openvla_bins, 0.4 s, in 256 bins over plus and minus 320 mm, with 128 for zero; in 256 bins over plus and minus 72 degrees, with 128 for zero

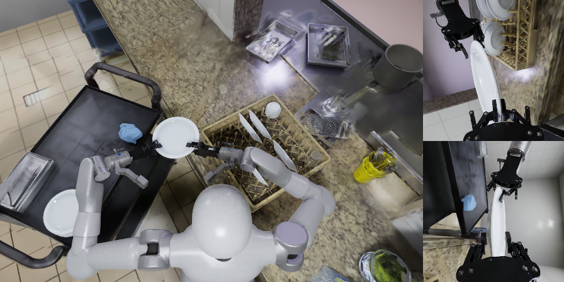R -86 30 1104, -92 -15 35, -21 -56 -80, 33. L -228 25 1122, 80 -31 51, -26 59 77, 6. Camera 1308, 0 -47 -88

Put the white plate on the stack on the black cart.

128 128 128 128 128 127 229 128 128 128 128 128 128 0
